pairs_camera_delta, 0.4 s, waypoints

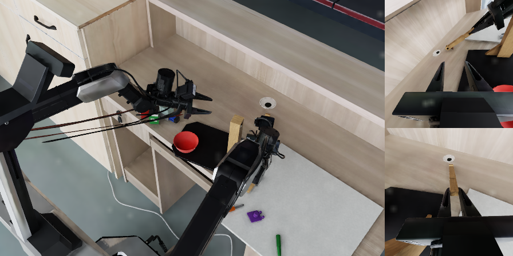R 237 24 1289, 24 -40 88, 96 20 -17, 18. L 56 -76 1323, 97 16 18, -8 93 -37, 42. Camera 1073, 0 -66 -75

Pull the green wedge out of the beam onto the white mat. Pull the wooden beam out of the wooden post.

R: position x=+2 y=+0 z=-2 rotation rx=+0.2 ry=+0.1 rz=-0.1 grip=-18 | L: position x=+0 y=+0 z=+0 rotation rx=+0.0 ry=-0.1 rz=+0.0 grip=-1
